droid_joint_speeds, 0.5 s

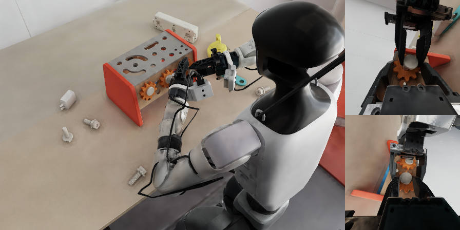R joints -91 -59 118 10 -15 -24 -44, 324 -18 120, 37 91 -17, 0 19 98, 25. L joints -29 32 -36 -5 40 -8 -2, 344 -13 121, 67 -74 5, -15 -20 -97, 53. Camera -220 415 780, 52 -35 -78, -55 -83 0

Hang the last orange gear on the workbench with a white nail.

[0.00, 0.03, 0.00, 0.05, 0.01, -0.03, 0.00, 0.89, 0.00, 0.00, 0.00, 0.00, 0.00, 0.00, 0.00, 0.50]
